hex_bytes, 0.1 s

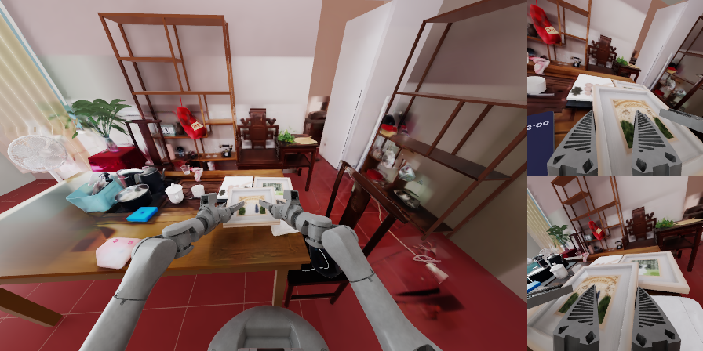R 31 527 564, -41 42 81, 90 28 32, 90. L -148 529 550, 29 43 86, 94 -27 -18, 91. Base. Camera 632, 0 55 84, 100 0 0

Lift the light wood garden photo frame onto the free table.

7DF7D27DA80B7F980142B7DD7EF7BF80080080041D800800800
